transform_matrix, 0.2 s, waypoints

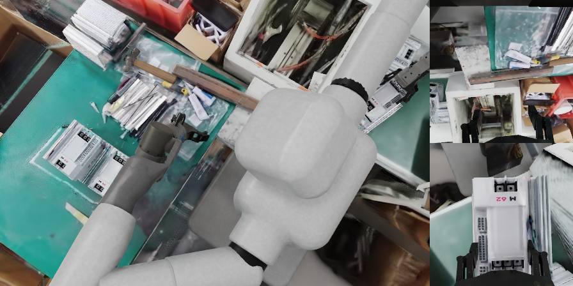R -148 -478 199, 17 44 -88, 94 -34 1, 67. L 282 -5 358, 1 -45 -89, 100 3 -1, 71. Camera 71 205 1414, 13 -19 -97, -84 -55 0
right matrix: 0.297 0.939 0.170 -0.148 0.828 -0.343 0.443 -0.478 0.475 0.009 -0.880 0.199; gripper: 0.067
left matrix: -0.028 1.000 0.005 0.282 0.892 0.028 -0.450 -0.005 -0.450 -0.008 -0.893 0.358; gripper: 0.071

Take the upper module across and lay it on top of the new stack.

right matrix: 0.299 0.942 0.154 -0.155 0.831 -0.337 0.442 -0.480 0.468 -0.004 -0.884 0.194; gripper: 0.026
left matrix: -0.029 1.000 0.005 0.283 0.894 0.028 -0.447 -0.005 -0.447 -0.009 -0.894 0.358; gripper: 0.072
